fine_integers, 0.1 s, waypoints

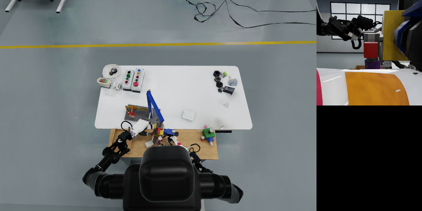R 274 -7 113, 6 98 17, 100 -6 2, 32, tips -71 110 181, -80 171 201, -69 120 144, -87 119 134, -108 124 126. L 355 68 74, -20 -72 -67, 97 -24 -2, 28, tips -1 141 171, 5 194 183, 17 144 132, 32 153 122, 53 161 116. Camera -15 8 1237, 44 1 -90, 1 -100 -1
27351,-730,11306,-11158,-10682,-13476,3204,-7087,11014,18112,-8009,17091,20053,-6910,11983,14448,-8703,11932,13401,-10791,12420,12645,35519,6837,7383,19608,15444,-8960,2849,-76,14077,17072,451,19351,18318,1658,14356,13167,3230,15269,12226,5316,16132,11613

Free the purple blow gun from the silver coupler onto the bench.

27355,-333,11615,-10925,-10753,-13432,350,-6943,11868,17972,-7868,15652,19805,-6910,11983,14448,-8703,11932,13400,-10791,12420,12645,35506,6833,7384,19566,15478,-8947,3427,-75,14126,17053,459,19276,18313,1658,14356,13166,3230,15269,12226,5316,16132,11613
